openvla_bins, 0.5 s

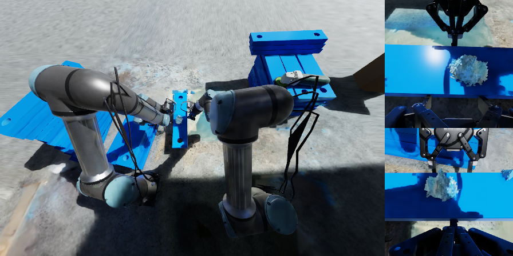R -29 -88 969, -47 37 80, -2 -91 41, 0. L -162 -80 981, 52 34 78, 3 91 -42, 88. Camera 940, -5 -41 -91

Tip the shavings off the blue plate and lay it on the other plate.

122 112 99 127 126 131 0 122 111 98 127 127 130 255
